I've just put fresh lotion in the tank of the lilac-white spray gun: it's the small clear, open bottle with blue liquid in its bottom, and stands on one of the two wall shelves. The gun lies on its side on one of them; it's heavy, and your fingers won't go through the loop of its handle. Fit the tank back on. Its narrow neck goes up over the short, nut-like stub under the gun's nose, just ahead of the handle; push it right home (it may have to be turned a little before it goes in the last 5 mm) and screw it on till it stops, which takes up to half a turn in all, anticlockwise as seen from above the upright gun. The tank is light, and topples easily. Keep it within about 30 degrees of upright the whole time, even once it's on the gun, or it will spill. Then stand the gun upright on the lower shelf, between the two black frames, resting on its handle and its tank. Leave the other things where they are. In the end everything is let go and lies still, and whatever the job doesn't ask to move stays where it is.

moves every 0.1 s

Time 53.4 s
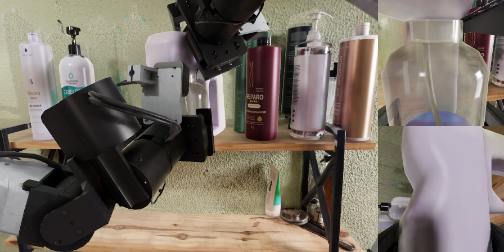C511 R500489358469533589544588483073 L499513352531479593594496468067

R500511509499514503490 L501509510500492507490
R500511509499515503490 L501509511500492507490
R500511509498515503490 L501509511499491507490
R501511510499516504490 L501509512499491508490
R500500500500500500490 L500500500500500500490
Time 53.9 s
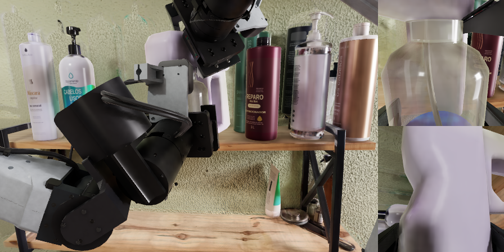C511 R501488360474533591545587481073 L499513353525479595596493473067

R500500500500500500490 L500500500500500500490
hold
R503504500 L504504499
R503505501 L504505498
R504506501500503499490 L505505498
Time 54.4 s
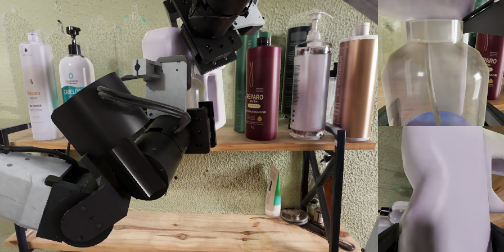C511 R499487360471533590545588482073 L498511354522479595597494476067

R504506501500504499490 L505505499
R505506501500504499490 L506505499500503500490
R506506501500504499490 L506506498500503499490
R506506501500504499490 L506506499500503499490
R506506501500504499490 L506506499500503500490
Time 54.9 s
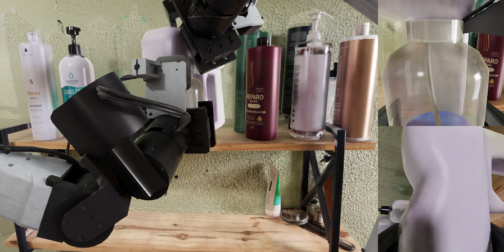C511 R499487360470533590545588482073 L497511354522479595597494477067

R506506501500505499490 L506506498500504500490
R506506501500505499490 L506505498500504500490
R507504503500508499490 L507507496500500500490
R507503505500512499490 L507508494500497499490
R508503505500512500490 L507509494500497501525
R508503506501513503490 L505509497500499504524
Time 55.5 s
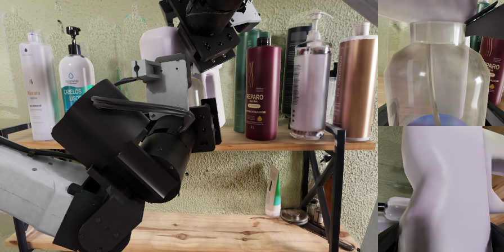C511 R498487359470536588549585481073 L497511353516478596597487480070

R510502506502513504490 L506509498500501507520
R514498508505513500490 L512518497501502513500
R519495510507514498490 L514518497502503514500
R522493511509515497490 L515518497502504514500
R521492511509515497490 L514517497502503513500
